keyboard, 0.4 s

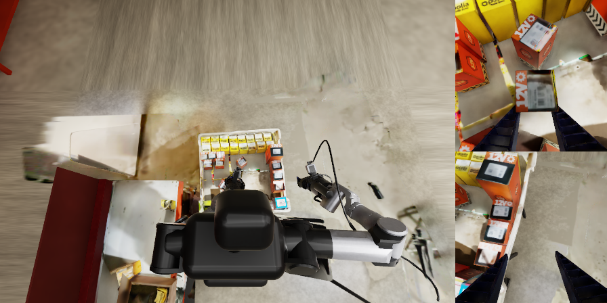R 401 1201 234, -18 82 55, 95 0 31, 69. L 39 1374 253, 18 77 62, 96 0 -28, 44. Camera 1450, -1 95 30, 100 1 0

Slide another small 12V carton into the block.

R> f1 s1 L> a23 r1 w18 q12 x11
